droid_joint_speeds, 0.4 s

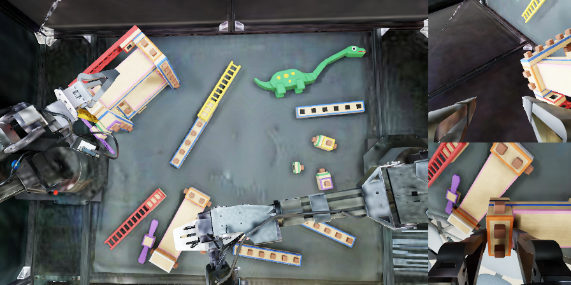R joints 10 30 -24 16 67 -94, -159 74 144, -30 24 -92, 14 -95 -29, 31. L joints 38 -54 53 6 25 107, 186 249 296, 59 -71 -39, 8 53 -84, 53. Camera -6 5 862, 10 6 -99, 0 -100 -6

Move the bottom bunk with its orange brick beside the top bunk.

[0.05, 0.16, -0.20, -0.10, 0.34, -0.54, 1.00, 0.00, 0.00, 0.00, 0.00, 0.00, 0.00, 0.12]
